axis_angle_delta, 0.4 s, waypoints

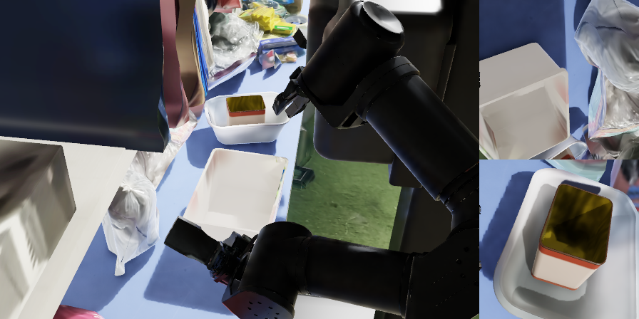R 120 -297 132, 57 2 -82, -69 -53 -49, 37. L 173 223 168, 26 -79 -55, -43 -61 66, 0. Camera 44 969 957, 12 -78 -61, -99 -15 0

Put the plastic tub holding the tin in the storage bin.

right position: -1.2 -7.3 -1.5; rotation: -0.36 0.04 -0.93 28.6; gripper: 3.8
left position: 0.0 0.0 0.0; rotation: -0.29 0.95 0.07 0.1
